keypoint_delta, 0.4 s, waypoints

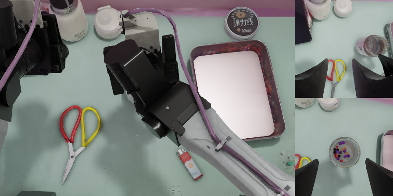R -15 756 305, -15 63 76, 98 -1 20, 79. L -178 687 312, 22 67 71, 97 -20 -11, 41. Camera 954, 0 95 30, 100 0 0

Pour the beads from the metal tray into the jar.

done
